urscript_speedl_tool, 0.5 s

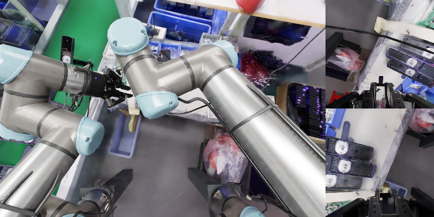R -59 531 197, 0 100 0, 19 0 -98, 24. L -118 494 185, 60 79 12, -19 0 98, 26. Camera 746, 2 97 24, 100 -2 0

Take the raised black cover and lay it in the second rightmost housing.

speedl(in_tool([0.003, 0.001, 0.000, 0.00, 0.00, 0.01]), a=5) # right
rq_move(254) # right
speedl(in_tool([0.002, 0.001, 0.052, 0.00, 0.00, 0.00]), a=5) # left
rq_move(180) # left
